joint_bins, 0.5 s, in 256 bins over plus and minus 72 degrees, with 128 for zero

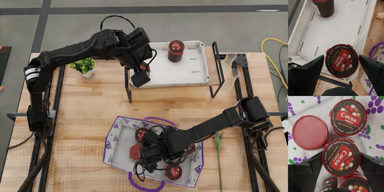R joints 22 121 91 -49 16 56, -107 -26 66, 20 28 -94, 79 -61 -1, 65. L joints 22 113 110 -63 1 1, 173 25 218, 15 -40 -90, -93 -36 1, 75. Camera -301 1 1025, 41 1 -91, 1 -100 -1

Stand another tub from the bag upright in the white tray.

120 108 144 93 126 120 164 115 120 129 107 128 103 234
